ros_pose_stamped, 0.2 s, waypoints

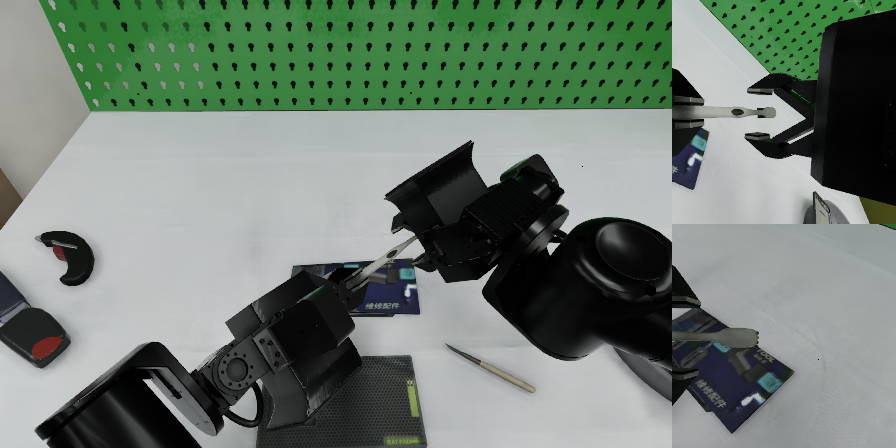R 512 -86 160, 53 27 -81, -62 -53 -58, 45. L 449 -4 155, 73 -65 -22, -65 -55 -53, 10. Camera 131 26 580, 70 -2 -71, -2 -100 1
right_pose: {position: {x: 0.5121, y: -0.0862, z: 0.1601}, orientation: {x: -0.853, y: 0.419, z: -0.187, w: 0.248}}
right_gripper: {position: 0.0450}
left_pose: {position: {x: 0.4491, y: -0.0036, z: 0.1552}, orientation: {x: 0.623, y: -0.473, z: 0.621, w: 0.047}}
left_gripper: {position: 0.0098}

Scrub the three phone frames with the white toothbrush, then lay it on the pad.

right_pose: {position: {x: 0.4999, y: -0.0933, z: 0.1797}, orientation: {x: -0.852, y: 0.420, z: -0.187, w: 0.248}}
right_gripper: {position: 0.0458}
left_gripper: {position: 0.0029}
